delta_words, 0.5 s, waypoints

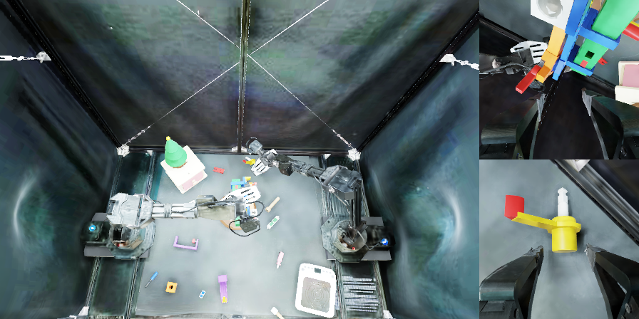R 110 1227 568, -34 88 33, 72 1 70, 45. L 30 967 341, 19 82 55, -87 40 -29, 39. Camera 1256, 2 90 44, 100 -2 0

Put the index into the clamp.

R left 6 down 3 away 6 tipaway 1 tipleft 1 close 1 L right 0 ccw 1 open 1
